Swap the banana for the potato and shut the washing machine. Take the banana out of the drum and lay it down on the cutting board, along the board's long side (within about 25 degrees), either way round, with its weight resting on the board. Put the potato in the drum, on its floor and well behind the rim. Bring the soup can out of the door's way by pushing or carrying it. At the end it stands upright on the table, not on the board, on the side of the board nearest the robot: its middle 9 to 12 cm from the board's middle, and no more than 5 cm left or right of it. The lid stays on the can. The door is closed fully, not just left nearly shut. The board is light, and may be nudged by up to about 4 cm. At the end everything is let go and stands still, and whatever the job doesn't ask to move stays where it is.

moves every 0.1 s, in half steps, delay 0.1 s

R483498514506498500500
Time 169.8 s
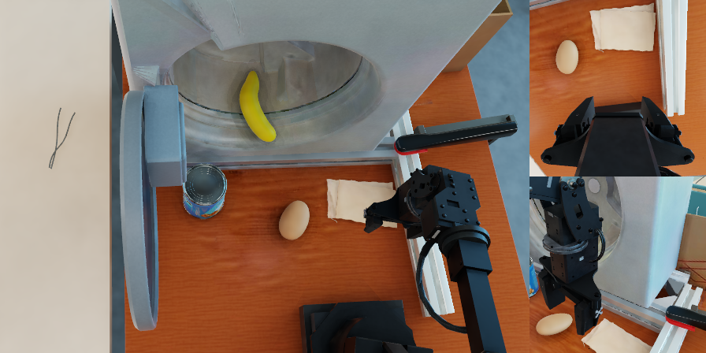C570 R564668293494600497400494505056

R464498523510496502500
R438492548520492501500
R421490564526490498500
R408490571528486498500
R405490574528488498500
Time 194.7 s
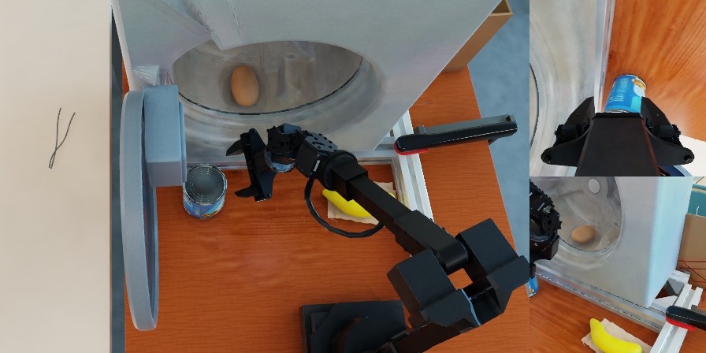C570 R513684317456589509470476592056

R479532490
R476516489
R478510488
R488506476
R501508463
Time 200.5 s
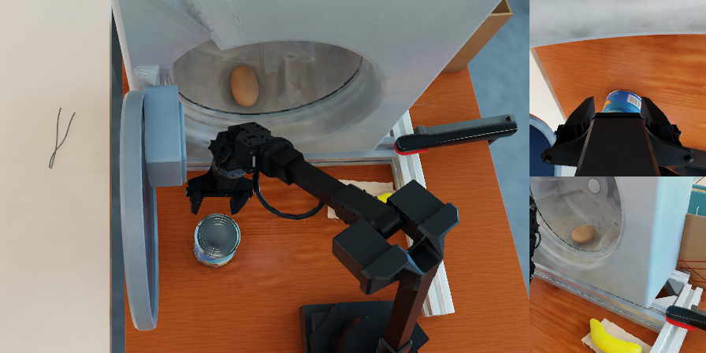C570 R502691302484594470404478482056

R496502473500460500500
R507502466500472500500
R519498462501468499500
R527500455501460499500
R528498454500448500500
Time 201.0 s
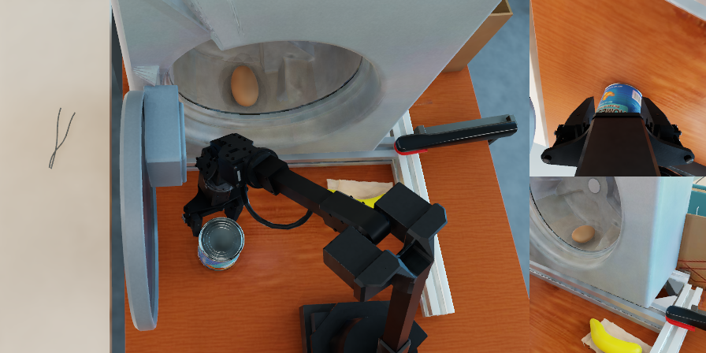C570 R503692294496594466416478450056

R529498455500440500500
R535498458501438499500
R539498460501438499500
R539496463500440500500
R536496466500440500500
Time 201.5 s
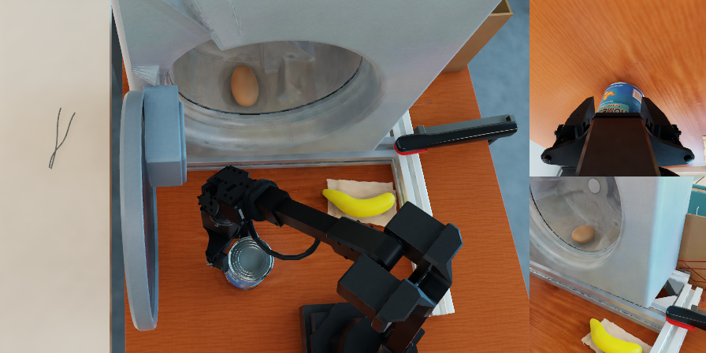C570 R512692283515594469456478413056

R535498473501442499500
R535498478501442501500
R543498487503450503500
R550500494507460502500
R557502501508474503500
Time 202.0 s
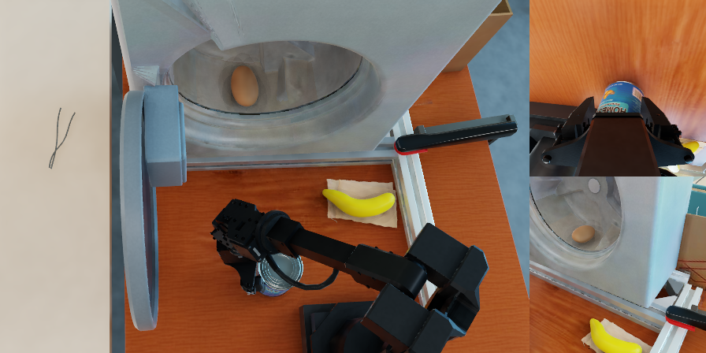C570 R524691276530593481505478403056

R558502506510482504500
R561502509511490503500
R559500510510494504500
R561500509510496504500
R559502510511498506500
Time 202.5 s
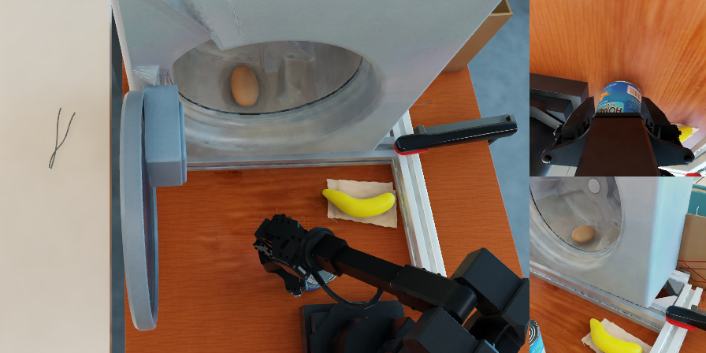C570 R539692278531595493521486403056

R561502509510498504500
R561502511510500504500
R559502510511500506500
R558502509513502505500
R544502505508502503500
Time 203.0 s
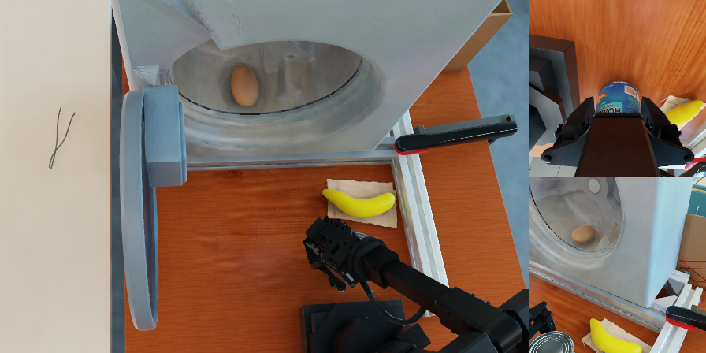C570 R554692281529596502525494403056

R531502504506502503500
R516500502
R506500500
hold
hold
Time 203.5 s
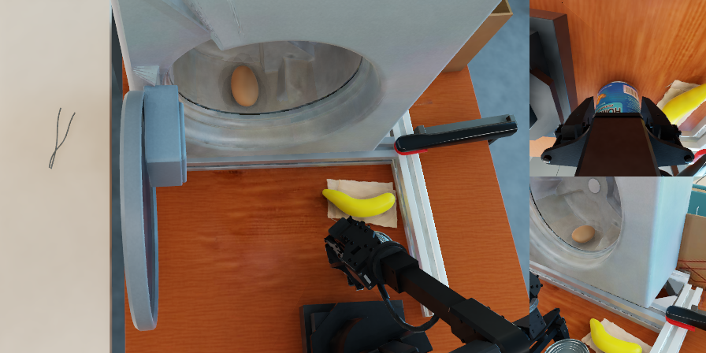C570 R560693282528596504524497403056

R483490494
R466480491
R472444491
R485414495
R459402489504500513493
R434406474501500518493
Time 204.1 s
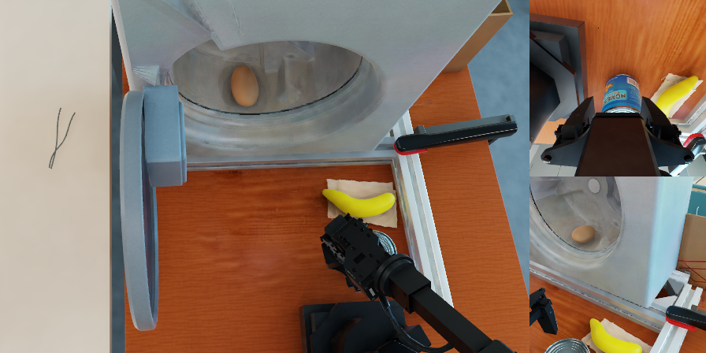C570 R555680280529596503524496403055

R416410464502498523486
R409416457499500525489
R408418455497500525485
R408418455495500524490
R409420454495500521486
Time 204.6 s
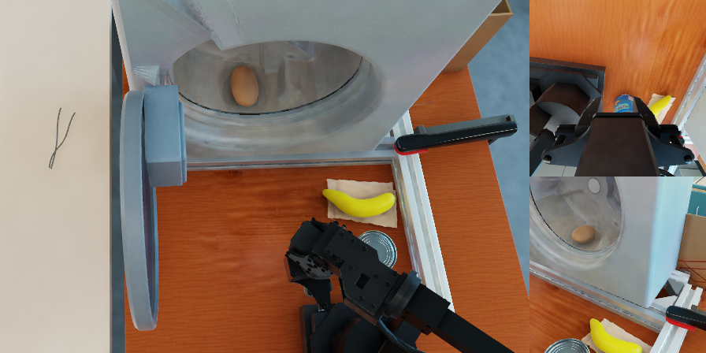C570 R533658270510599502525499403034

R409420451495500521490
R409422451494500520485
R408422450492500521490
R408424452492500521489
R406426451494500520493
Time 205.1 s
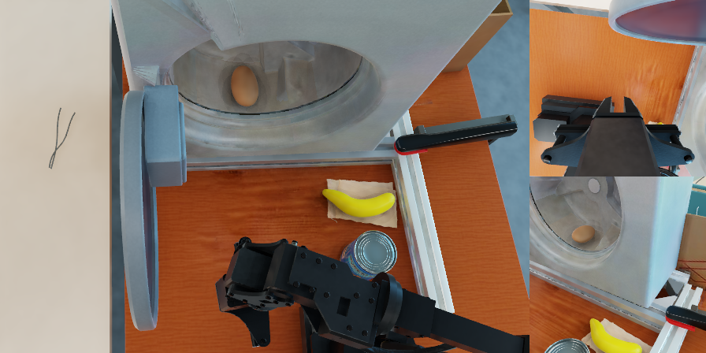C570 R510637259489599499525502403012

R401446459495506513491
R393464466494510508500
R390490480496514501500
R390506489499518496500
R423538512499516484500
